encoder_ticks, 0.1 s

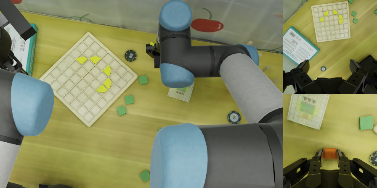R joints -171 -65 116 -141 -90 181, 497 -16 21, 0 0 -100, -14 99 0, 29. L joints -188 -115 114 -89 -91 34, 325 314 331, 0 -2 -100, -67 -74 1, 85. Camera 138 15 1012, 23 3 -97, 13 -99 0
104,1303,3369,448,1023,4105,29,-93,736,3349,1034,1011,2436,85

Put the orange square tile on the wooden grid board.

104,1303,3369,448,1023,4105,19,-93,736,3349,1034,1011,2436,85
